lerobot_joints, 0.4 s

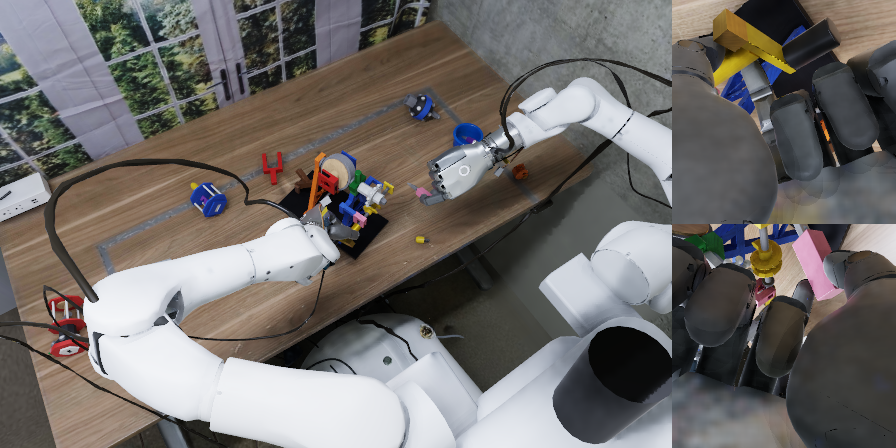R joints -74 -73 20 -117 -84 63 -38, 367 -200 193, 49 26 -83, -9 -93 -35, 13, tips -53 -143 232, -53 -165 234, -24 -130 145, -1 -129 144, 15 -131 138. L joints -45 47 127 -134 -74 38 39, 403 -19 138, -33 -52 -79, 84 22 -50, 15, tips -52 156 219, -53 180 219, -26 152 124, -7 162 127, 13 158 114. Camera -15 290 1093, 42 -27 -87, -54 -84 0
{"right_j1.pos": -74.3, "right_j2.pos": -72.8, "right_j3.pos": 19.7, "right_j4.pos": -116.6, "right_j5.pos": -83.9, "right_j6.pos": 63.2, "right_j7.pos": -37.9, "right_grip.pos": 14, "right_thumb_x.pos": -53.3, "right_thumb_y.pos": -143.1, "right_thumb_z.pos": 232.0, "right_index_x.pos": -53.5, "right_index_y.pos": -164.7, "right_index_z.pos": 233.6, "right_middle_x.pos": -24.3, "right_middle_y.pos": -130.2, "right_middle_z.pos": 144.8, "right_ring_x.pos": -1.3, "right_ring_y.pos": -129.1, "right_ring_z.pos": 144.3, "right_little_x.pos": 15.1, "right_little_y.pos": -131.5, "right_little_z.pos": 138.4, "left_j1.pos": -45.5, "left_j2.pos": 46.8, "left_j3.pos": 126.8, "left_j4.pos": -133.8, "left_j5.pos": -74.2, "left_j6.pos": 38.2, "left_j7.pos": 38.8, "left_grip.pos": 16, "left_thumb_x.pos": -51.8, "left_thumb_y.pos": 156.4, "left_thumb_z.pos": 218.8, "left_index_x.pos": -52.9, "left_index_y.pos": 180.4, "left_index_z.pos": 219.3, "left_middle_x.pos": -25.7, "left_middle_y.pos": 152.1, "left_middle_z.pos": 124.4, "left_ring_x.pos": -7.4, "left_ring_y.pos": 162.0, "left_ring_z.pos": 127.1, "left_little_x.pos": 13.5, "left_little_y.pos": 157.7, "left_little_z.pos": 113.7}

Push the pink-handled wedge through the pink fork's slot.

{"right_j1.pos": -74.3, "right_j2.pos": -72.8, "right_j3.pos": 19.7, "right_j4.pos": -116.6, "right_j5.pos": -83.9, "right_j6.pos": 63.2, "right_j7.pos": -37.9, "right_grip.pos": 0, "right_thumb_x.pos": -53.9, "right_thumb_y.pos": -142.3, "right_thumb_z.pos": 232.4, "right_index_x.pos": -53.6, "right_index_y.pos": -164.9, "right_index_z.pos": 233.6, "right_middle_x.pos": -24.3, "right_middle_y.pos": -130.2, "right_middle_z.pos": 144.8, "right_ring_x.pos": -1.3, "right_ring_y.pos": -129.1, "right_ring_z.pos": 144.4, "right_little_x.pos": 15.1, "right_little_y.pos": -131.5, "right_little_z.pos": 138.4, "left_j1.pos": -47.0, "left_j2.pos": 45.1, "left_j3.pos": 125.5, "left_j4.pos": -133.5, "left_j5.pos": -77.5, "left_j6.pos": 40.6, "left_j7.pos": 39.0, "left_grip.pos": 0, "left_thumb_x.pos": -52.1, "left_thumb_y.pos": 155.9, "left_thumb_z.pos": 219.0, "left_index_x.pos": -53.0, "left_index_y.pos": 180.7, "left_index_z.pos": 219.4, "left_middle_x.pos": -25.7, "left_middle_y.pos": 152.1, "left_middle_z.pos": 124.4, "left_ring_x.pos": -7.4, "left_ring_y.pos": 162.0, "left_ring_z.pos": 127.1, "left_little_x.pos": 13.5, "left_little_y.pos": 157.7, "left_little_z.pos": 113.7}
